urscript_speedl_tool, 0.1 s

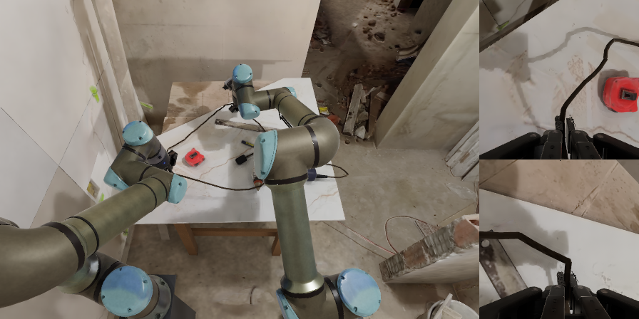R 12 964 945, -2 94 35, 71 -23 66, 6. L -258 905 551, 9 98 19, 59 -20 78, 7. Camera 1898, 1 83 56, 100 -1 0

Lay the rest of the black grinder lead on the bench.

speedl(in_tool([0.033, -0.018, 0.054, -0.04, -0.03, -0.02]), a=5) # right
rq_move(255) # right
speedl(in_tool([-0.026, -0.041, 0.143, 0.11, 0.10, -0.03]), a=5) # left
rq_move(255) # left
